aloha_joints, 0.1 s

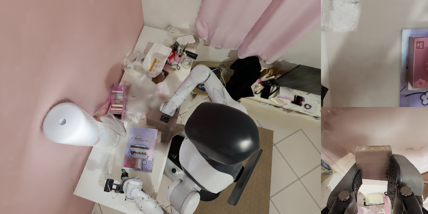R joints 15 -65 -42 -105 -25 -14 70, 367 -194 68, 17 -32 -93, 97 24 9, 29. L joints 114 -56 -114 -131 55 34 -74, 309 457 150, 47 27 -84, 47 -88 -2, 119. Camera 202 148 1249, 17 -24 -96, -80 -60 0
[1.994, -0.972, -1.995, -2.284, 0.966, 0.585, -1.283, 0.99, 0.257, -1.133, -0.738, -1.830, -0.437, -0.251, 1.222, 0.24]

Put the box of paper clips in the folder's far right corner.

[1.994, -0.972, -1.995, -2.284, 0.966, 0.585, -1.283, 0.99, 0.263, -1.214, -0.742, -1.840, -0.504, -0.255, 1.180, 0.13]
